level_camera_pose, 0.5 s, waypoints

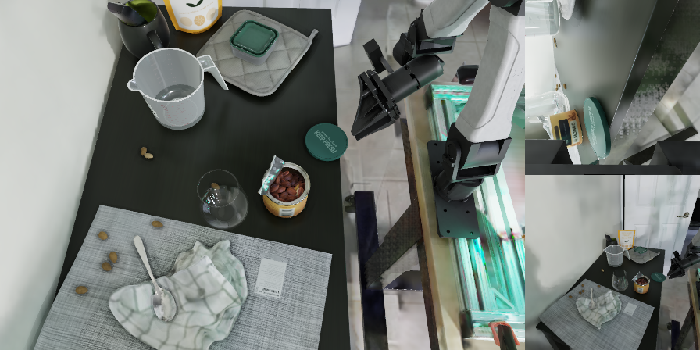R 194 690 453, -81 49 -32, 45 87 19, 26. Camera 703, 0 89 46, 100 0 0
R549672363419549468545587519026

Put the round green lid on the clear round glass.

R543674362417547469544588516026
